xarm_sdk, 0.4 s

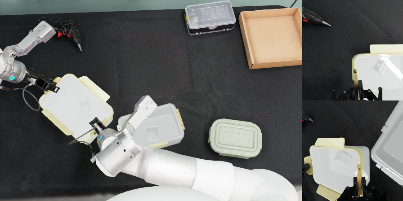R 425 143 94, 52 25 -82, -58 -59 -56, 8. L 563 290 98, 19 -38 -90, -68 -72 16, 7. Camera 107 14 1055, 38 -1 -93, -4 -100 0
right.set_servo_cartesian([424.6, 142.7, 94.1, -145.7, -9.3, -50.8])
right.set_gripper_position(94)
left.set_servo_cartesian([563.2, 289.7, 98.2, 169.8, -23.4, -39.3])
left.set_gripper_position(91)

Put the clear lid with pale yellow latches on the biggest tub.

right.set_servo_cartesian([411.2, 149.8, 95.4, -145.4, -9.6, -52.4])
right.set_gripper_position(0)
left.set_servo_cartesian([550.7, 292.4, 98.0, 169.5, -23.0, -41.2])
left.set_gripper_position(0)
